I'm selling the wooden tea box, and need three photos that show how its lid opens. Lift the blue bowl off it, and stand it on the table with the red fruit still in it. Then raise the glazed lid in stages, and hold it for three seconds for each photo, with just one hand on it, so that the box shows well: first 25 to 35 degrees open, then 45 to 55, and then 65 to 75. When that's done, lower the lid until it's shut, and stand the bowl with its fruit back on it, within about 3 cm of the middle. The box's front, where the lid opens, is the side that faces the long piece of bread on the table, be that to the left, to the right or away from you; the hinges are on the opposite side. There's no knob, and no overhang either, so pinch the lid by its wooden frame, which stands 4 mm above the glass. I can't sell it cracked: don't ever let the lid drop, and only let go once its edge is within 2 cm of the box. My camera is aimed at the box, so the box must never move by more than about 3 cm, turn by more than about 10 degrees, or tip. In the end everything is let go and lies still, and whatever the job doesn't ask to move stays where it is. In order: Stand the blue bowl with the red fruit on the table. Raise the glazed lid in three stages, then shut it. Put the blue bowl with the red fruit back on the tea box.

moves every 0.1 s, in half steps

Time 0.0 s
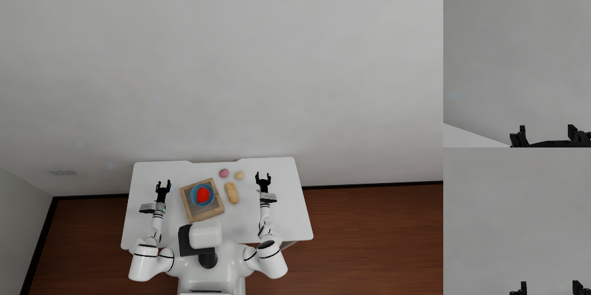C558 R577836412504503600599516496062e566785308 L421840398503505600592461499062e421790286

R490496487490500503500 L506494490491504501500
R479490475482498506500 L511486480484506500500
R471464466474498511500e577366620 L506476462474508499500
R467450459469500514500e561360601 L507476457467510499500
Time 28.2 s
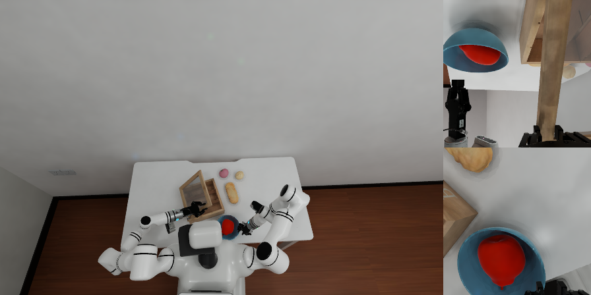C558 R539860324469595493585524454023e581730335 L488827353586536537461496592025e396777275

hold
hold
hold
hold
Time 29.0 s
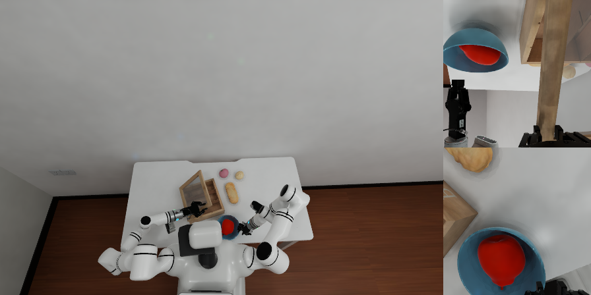C558 R539860324469595493585524454023e581730335 L488827353586536537461496592025e396777275

hold
hold
hold
hold
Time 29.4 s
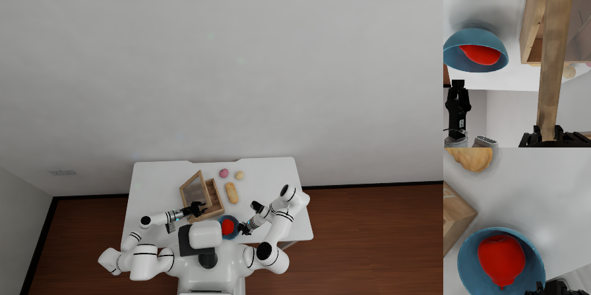C558 R539860324469595493585524454023e581730335 L488827353586536537461496592025e396777275

hold
hold
hold
hold
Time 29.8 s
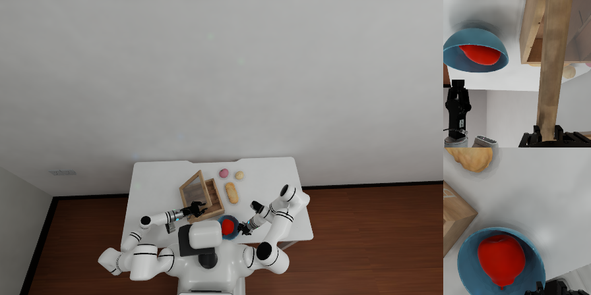C558 R539860324469595493585524454023e581730335 L488827353586536537461496592025e396777275

hold
hold
hold
hold
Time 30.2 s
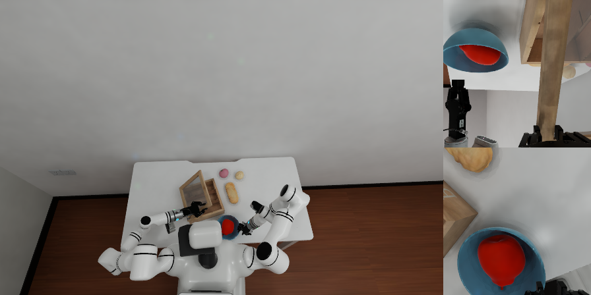C558 R539860324469595493585524454023e581730335 L488827353586536537461496592025e396777275

hold
hold
hold
hold
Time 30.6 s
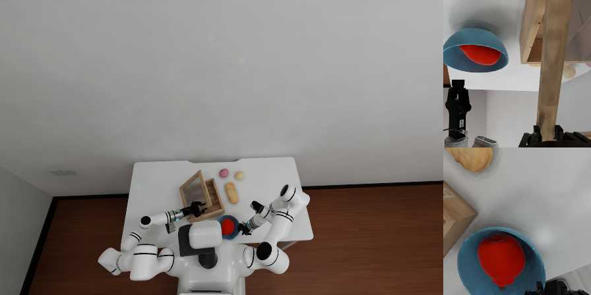C558 R539860324469595493585524454023e581730335 L488827353586536537461496592025e396777275

hold
hold
hold
hold
L497498499502500499490
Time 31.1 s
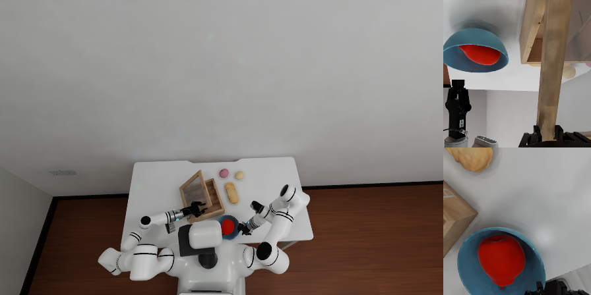C558 R539860324469595493585524454023e581730335 L488827353586536537461496592025e397778275

L497496499
L490492499503500494490
L484486496505500488490
L478484494505498485490
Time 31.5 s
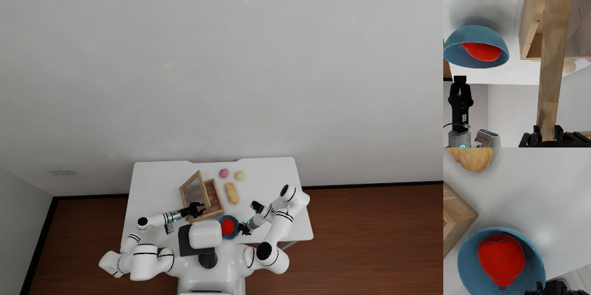C558 R539860324469595493585524454023e581730335 L486825352588530538462496592025e398779273

L475482494506498483490
L475484494506498483490
L475484494506498483490
L473486493506500483490
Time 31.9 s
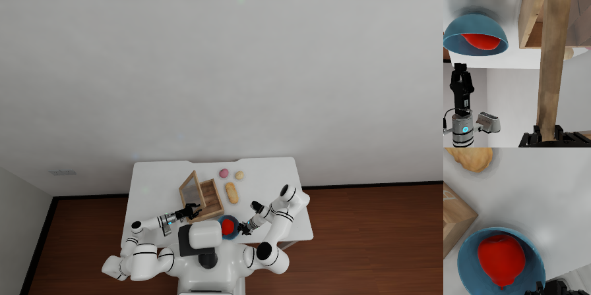C558 R539860324469595493585524454023e581730335 L480822350590517539461496592025e401781270

L475488494504500484490
L487492498503500489490
L488494500502498492490
L487494498504498491490
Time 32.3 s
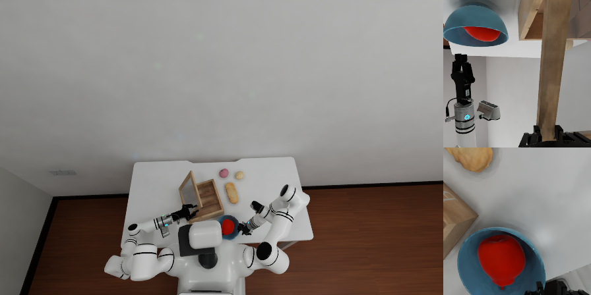C558 R539860324469595493585524454023e581730335 L477820348591508540460497592025e403783271

L487494498504500491490
L491496501
L491496501502500496490
L488496500503500494490
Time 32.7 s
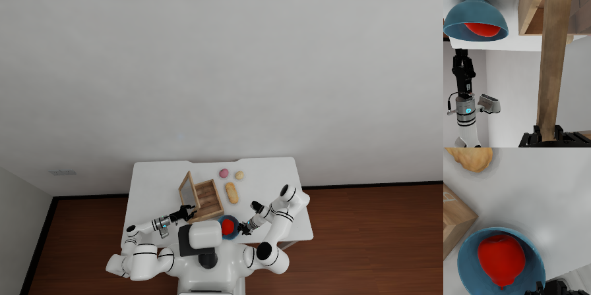C558 R539860324469595493585524454023e581730335 L474819347592503540460497592025e404783273

L492496502503500494490
L497498502
L497498502
L498498504
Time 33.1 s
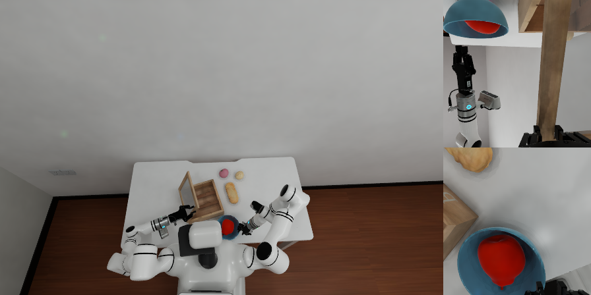C558 R539860324469595493585524454023e581730335 L474819347592501539461498592025e405784274

L498498504
L498498504
L498498504
L498498504
L498498504
L499498503
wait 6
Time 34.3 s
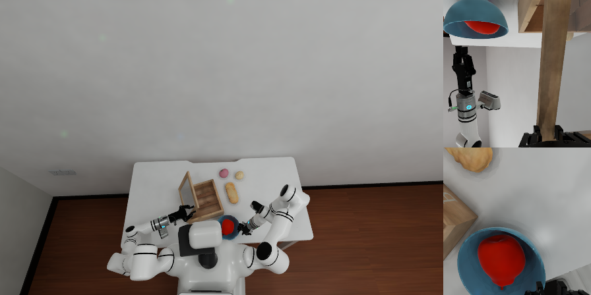C558 R539860324469595493585524454023e581730335 L473819347592501539461497592025e405784274

hold
hold
hold
hold
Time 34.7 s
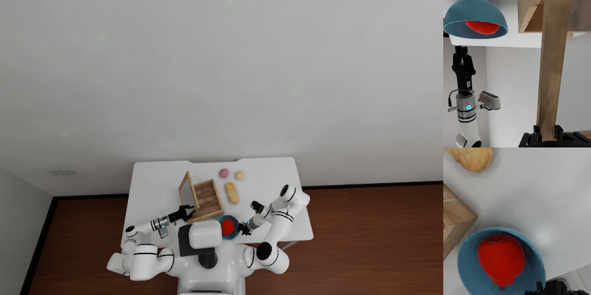C558 R539860324469595493585524454023e581730335 L473819347592501539461497592025e405784274

hold
hold
hold
hold
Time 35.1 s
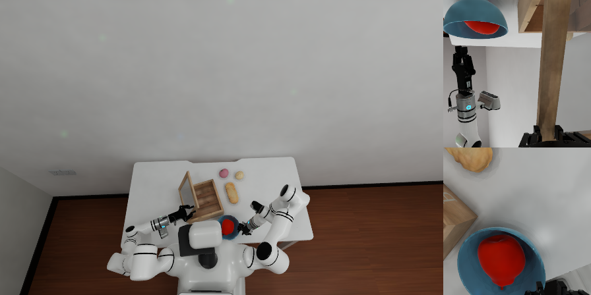C558 R539860324469595493585524454023e581730335 L473819347592501540461497592025e405784274

hold
hold
hold
hold
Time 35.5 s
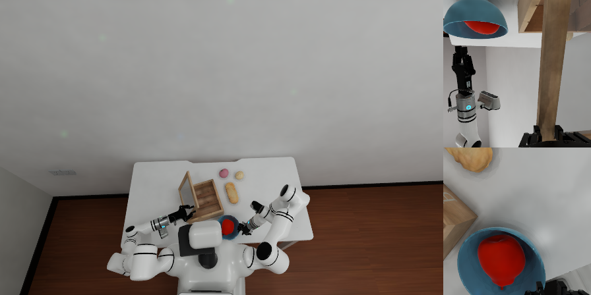C558 R539860324469595493585524454023e581730335 L473819347592501540460497592025e405784274

hold
hold
hold
hold
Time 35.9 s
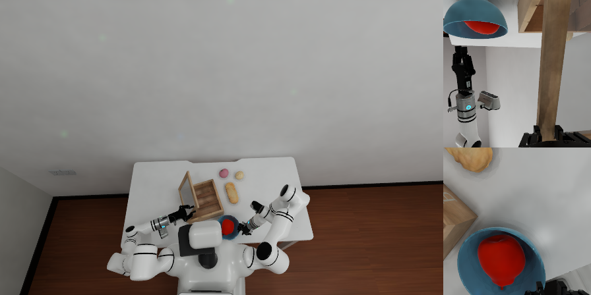C558 R539860324469595493585524454023e581730335 L473819347592501540460497592025e405784274

hold
hold
hold
hold
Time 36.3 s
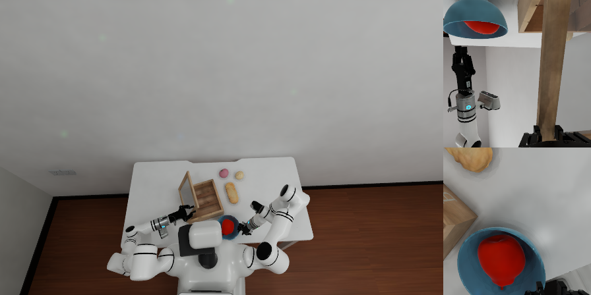C558 R539860324469595493585524454023e581730335 L473819347592501540460497592025e405784274

hold
hold
hold
hold
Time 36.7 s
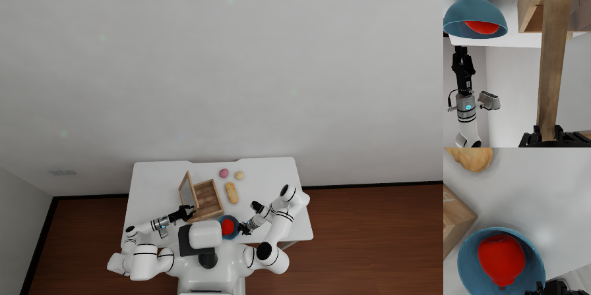C558 R539860324469595493585524454023e581730335 L473819347592501540460497592025e405784274

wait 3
L503502501
L504502502
L510504506499500505490
L517506506496500509490
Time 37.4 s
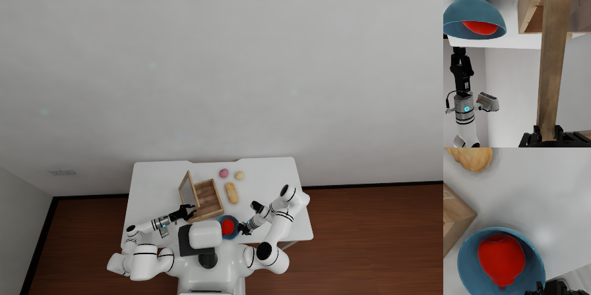C558 R539860324469595493585524454023e581730335 L475819348592503540460497592025e404784273

L524510505495500515490
L526514505492500518490
L527516507493502520490
L529518506493502520490
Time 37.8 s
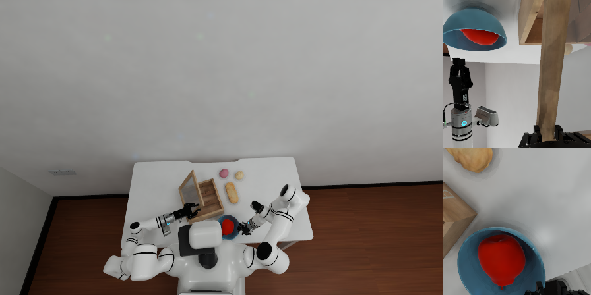C558 R539860324469595493585524454023e581730335 L480821350590516540460497592025e402782270

L530520508493500520490
L530520508493500520490
L528522509493502520490
L527522510494502522490
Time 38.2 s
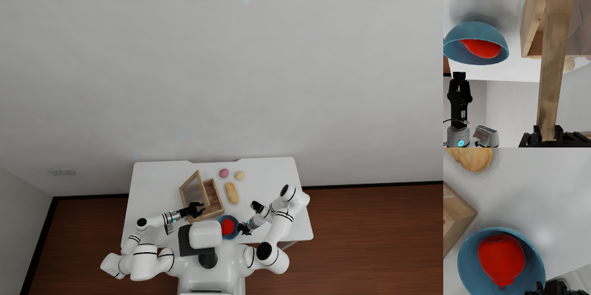C558 R539860324469595493585524454023e581730335 L487825352587531538461497592025e399779272

L525522511496500521490
L522522510497500518490
L520522511497502518490
L519522509497502518490e480476553
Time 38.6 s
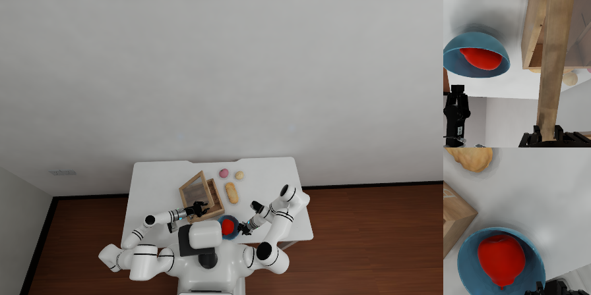C558 R539860324469595493585524454023e581730335 L492830354583543536461497592025e395776280

L515520510497502515490
L512518509499502514490
L511516507498502513490
L509514507500502512490
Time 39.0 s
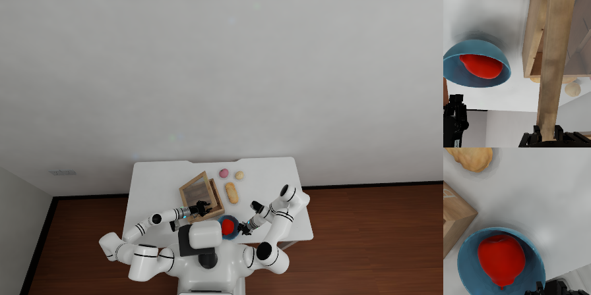C558 R539860324469595493585524454023e581730335 L495833355579551535462497592025e393772290

L507514508502502511490
L507514508501502509490
L507514508501500509490
L506514506501500509490e502484536
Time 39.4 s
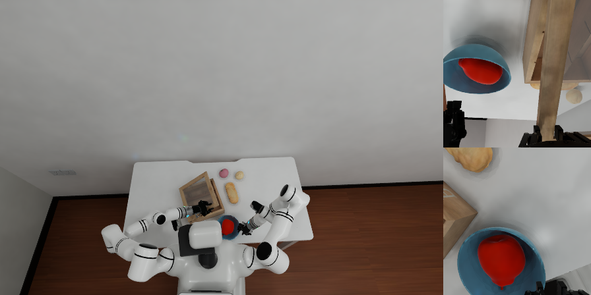C558 R539860324469595493585524454023e581730335 L497836356576556534461497592025e393769297

L506512506501502509490
L506514506501502509490
L509516507500502512490
L510518506500502512490
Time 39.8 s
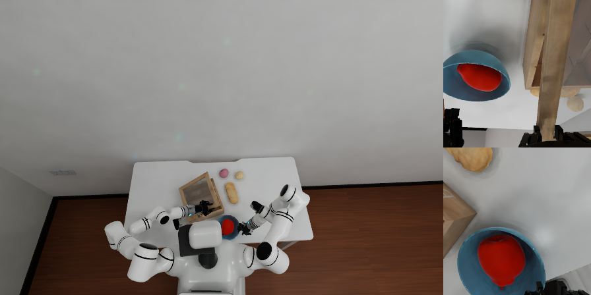C558 R539860324469595493585524454023e581730335 L498839357572561533462496592025e396770300

L515522505498502513490
L516526507496502514490
L517532506496502516490
L517534506496502516490
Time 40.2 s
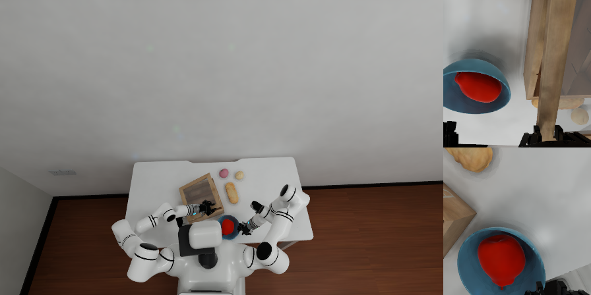C558 R539860324469595493585524454023e581730335 L501844358566569530463495593025e402774303

L517534506496502516490
L515534505496500516490
L513536506496500516490
L512536505494502517490
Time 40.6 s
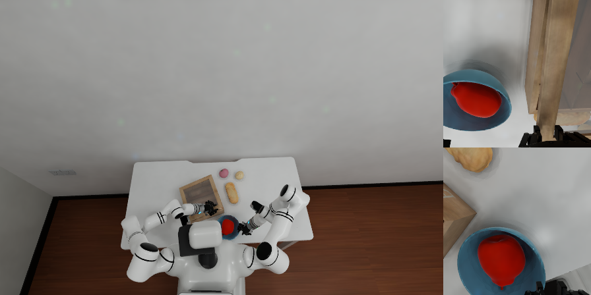C558 R539860324469595493585524454023e581730335 L503851359557578526464495593025e410776309

L510536506494502517490
L509534504496500516490
L506522503499500510490
L505518504500502507490
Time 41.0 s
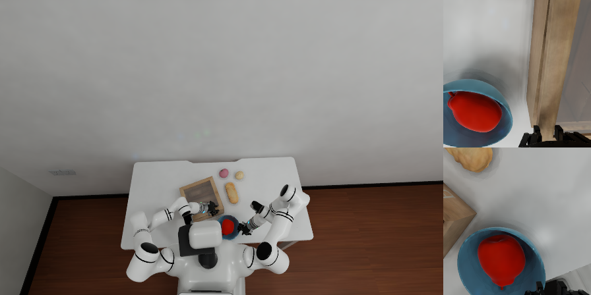C558 R539860324469595493585524454023e581730335 L505857359550584523464495593025e417777313

L503518505498500508490
L504518502498500508490
L504512502500500507490
L502512503
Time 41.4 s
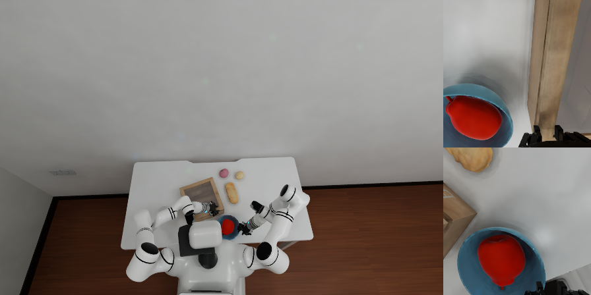C558 R539860324469595493585524454023e581730335 L505860359546586522464495593024e421777315

L502514503500500507490
L500514504500500507490
L502510503
L499508503
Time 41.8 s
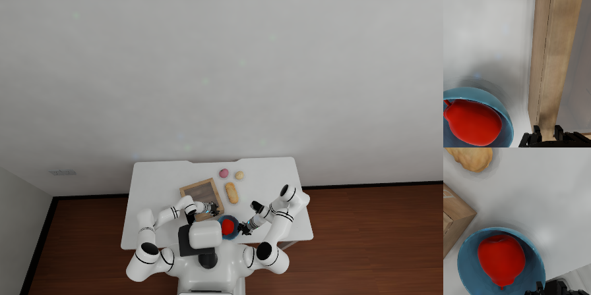C558 R539860324469595493585524454023e581730335 L505862359543588521464495593024e424777316

L499504503
L499504503e502494508
L499504503e502494508
L498504504
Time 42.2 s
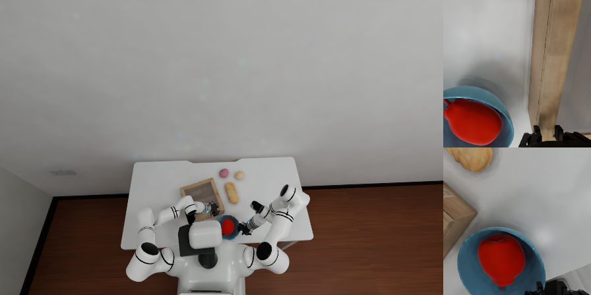C558 R539860324469595493585524454023e581730335 L506862359543588521464495593024e424776317

L497504502
L497504502
L497504502
L497504502
L497504502
L497504502
L497504502
L497504502
L497504502
L497504502499500503514
L497504502499500503514
L497504502501500502511
